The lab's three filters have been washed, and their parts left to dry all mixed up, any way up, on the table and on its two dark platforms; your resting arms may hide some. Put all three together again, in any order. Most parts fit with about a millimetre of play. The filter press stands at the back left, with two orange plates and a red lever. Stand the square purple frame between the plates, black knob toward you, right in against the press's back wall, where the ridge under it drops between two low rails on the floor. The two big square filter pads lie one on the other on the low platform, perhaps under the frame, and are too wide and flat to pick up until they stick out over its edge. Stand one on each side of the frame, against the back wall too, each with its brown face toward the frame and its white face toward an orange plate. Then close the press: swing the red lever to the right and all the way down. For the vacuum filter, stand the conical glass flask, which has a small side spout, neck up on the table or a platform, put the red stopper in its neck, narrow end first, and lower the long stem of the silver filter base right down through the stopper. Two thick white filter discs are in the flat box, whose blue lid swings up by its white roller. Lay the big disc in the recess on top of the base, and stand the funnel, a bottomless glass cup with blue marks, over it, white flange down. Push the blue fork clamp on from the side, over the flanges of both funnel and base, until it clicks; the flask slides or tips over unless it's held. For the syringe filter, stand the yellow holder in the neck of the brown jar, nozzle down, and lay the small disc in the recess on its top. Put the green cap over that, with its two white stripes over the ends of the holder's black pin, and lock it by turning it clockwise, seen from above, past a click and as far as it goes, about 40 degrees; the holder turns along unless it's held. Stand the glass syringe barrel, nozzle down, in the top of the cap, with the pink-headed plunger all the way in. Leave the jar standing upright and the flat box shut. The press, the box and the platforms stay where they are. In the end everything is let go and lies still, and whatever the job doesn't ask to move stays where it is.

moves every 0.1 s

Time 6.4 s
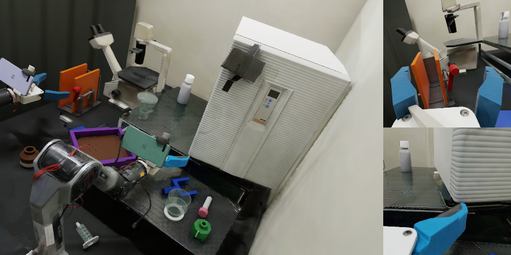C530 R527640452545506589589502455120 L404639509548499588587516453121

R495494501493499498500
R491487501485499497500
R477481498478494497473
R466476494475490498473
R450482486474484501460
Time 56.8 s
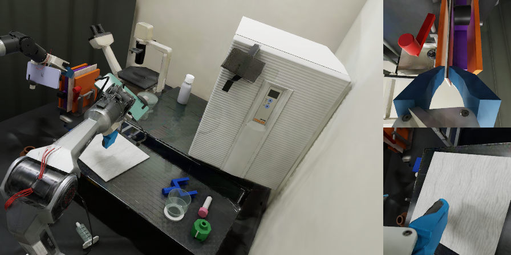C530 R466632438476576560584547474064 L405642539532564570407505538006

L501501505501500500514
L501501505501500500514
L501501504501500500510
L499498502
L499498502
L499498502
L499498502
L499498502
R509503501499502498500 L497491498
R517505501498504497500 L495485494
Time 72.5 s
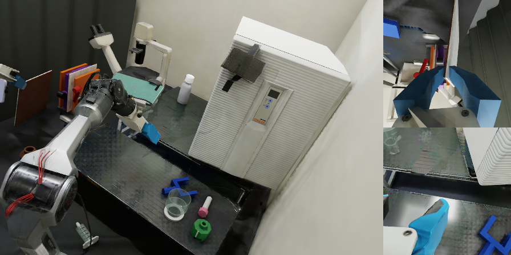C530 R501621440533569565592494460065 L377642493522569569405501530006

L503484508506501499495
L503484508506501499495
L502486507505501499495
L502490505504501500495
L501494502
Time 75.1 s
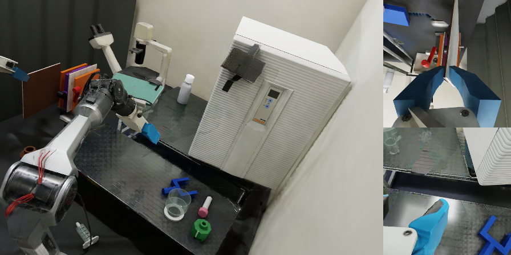C530 R501621440533569565592494460065 L378636498539562568410508544006

L508504503497501498495
L508504504498501498495
L508504502498501498495
L508503503
L509502505
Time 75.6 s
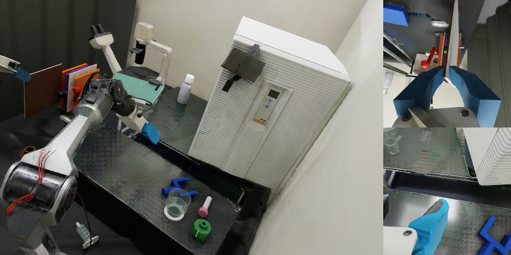C530 R501621440533569565592494460065 L379637500539563567411508544006

L508501505
L509501507
L509500509
L500500500500500500495
hold
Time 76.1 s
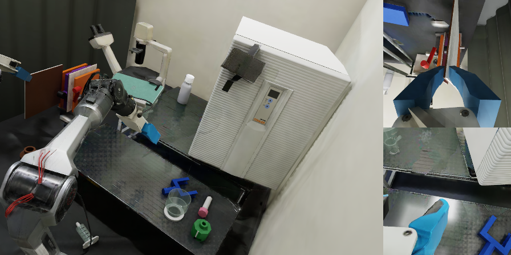C530 R501621440533569565592494460065 L379637501539564566411509544006

hold
hold
L501501498
L499501495
L499501495
L499500493
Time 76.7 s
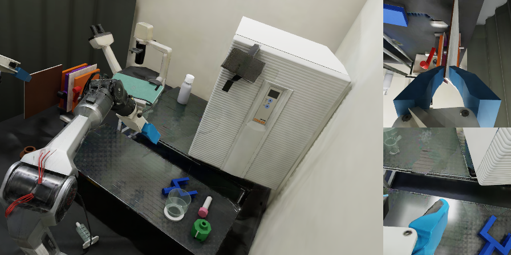C530 R501621440533569565592494460065 L379637500538563567411508544006

L500500490
L500500490
L501500492
L502501494
L502501494
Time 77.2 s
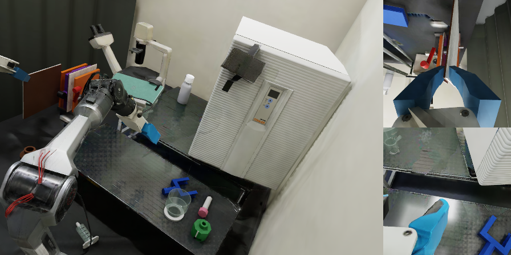C530 R501621440533569565592494460065 L378636499538563568410507544006

L502501494
L502501494
L503501495
L502502496
L502503497
L501502498
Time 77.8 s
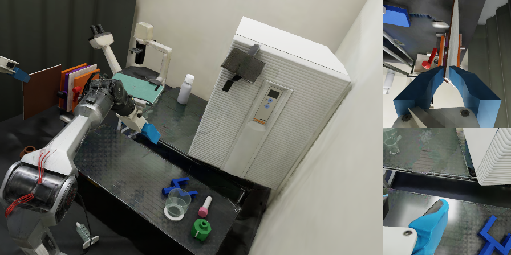C530 R501621440533569565592494460065 L379637498539563567411508544006

hold
hold
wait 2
L503500500500500499495
L505501499500500498495
L504501500
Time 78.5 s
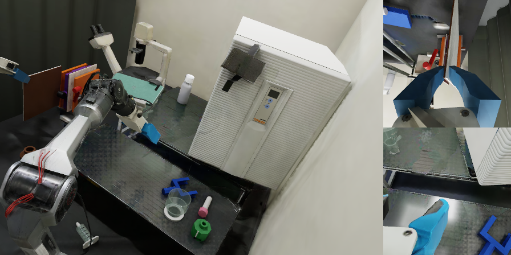C530 R501621440533569565592494460065 L379637497540564566411510544006

L503500501
L503498505
L503497508
L503497508
L504497511
L504498513
L504498513
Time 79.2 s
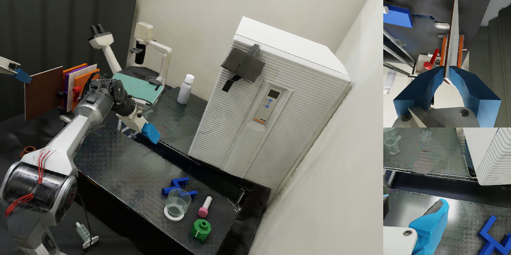C530 R501621440533569565592494460065 L380637498540564566411510545006

L504498513
L504498514
L503498513
L502498513
L503498513
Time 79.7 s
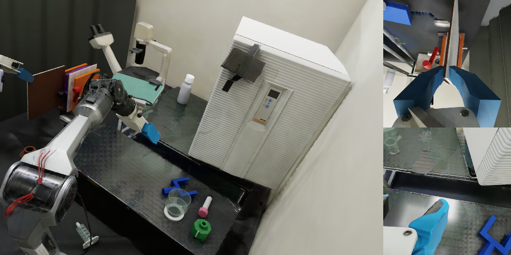C530 R501621440533569565592494460065 L381637501541563566411511544006

L503498512
L502498510
L501499508
L500499507
L500499507
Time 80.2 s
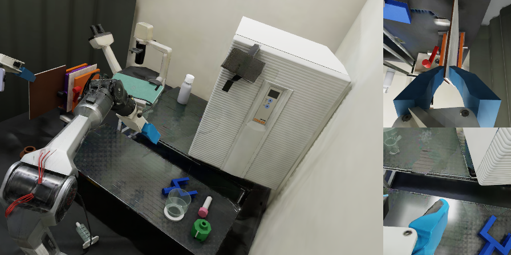C530 R501621440533569565592494460065 L382637503541563566411511544006

L500499507
L500499506
L500499503
hold
hold
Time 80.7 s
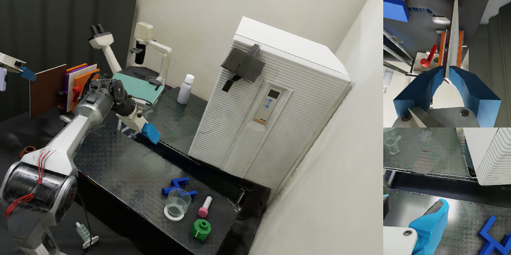C530 R501621440533569565592494460065 L382637504540563567411510544006

hold
L503500506
L505500512
L507500518
L508499522
L510499528
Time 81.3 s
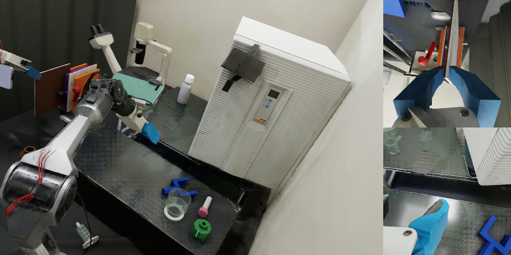C530 R501621440533569565592494460065 L385637511540563566411510544006

L511499532
L511499534501500499495
L511499534
L512498534
L513497534
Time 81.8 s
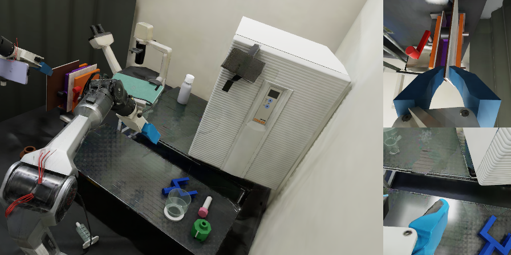C530 R501621440533569565592494460065 L389637526541562567411510544006

L512498533
L511500530
L507502518
L505506510
L505509508
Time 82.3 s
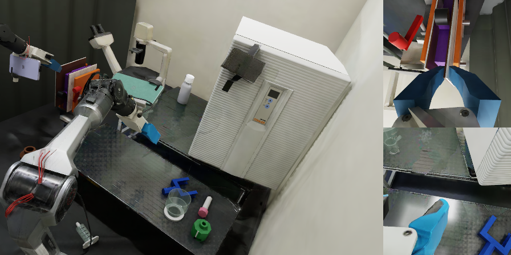C530 R501621440533569565592494460065 L393637537540562568411511544006

L505511509
L505511509
L503508506
L503503506
L502499506
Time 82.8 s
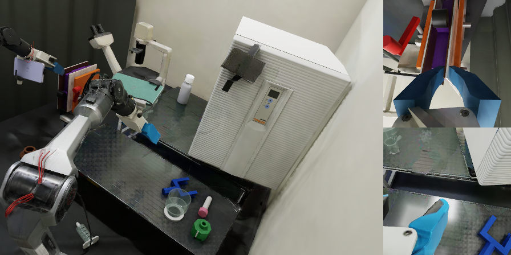C530 R501621440533569565592494460065 L395642541540563567411511544006

L502499504
L501500504
L502501504
L501504502
L500507501
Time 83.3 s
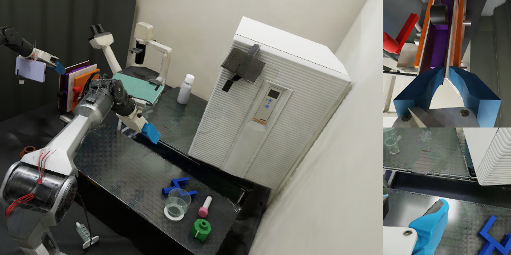C530 R501621440533569565592494460065 L395642543541563567411511544006

L500507500
L500507501
L500507501
L501507500
L501507500
